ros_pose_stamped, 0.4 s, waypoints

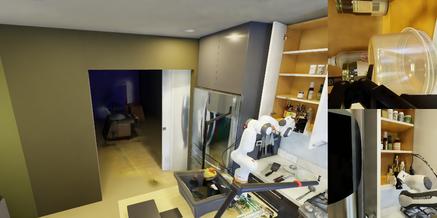R 786 23 584, 97 2 -23, -23 -1 -97, 88. Camera -1121 -955 1168, 34 91 -25, 94 -35 0
pose: {position: {x: 0.7860, y: 0.0227, z: 0.5844}, orientation: {x: -0.561, y: 0.546, z: -0.436, w: 0.444}}
gripper: {position: 0.0884}

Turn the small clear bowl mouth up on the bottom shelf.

pose: {position: {x: 0.7898, y: 0.0224, z: 0.5832}, orientation: {x: -0.557, y: 0.549, z: -0.436, w: 0.445}}
gripper: {position: 0.0486}
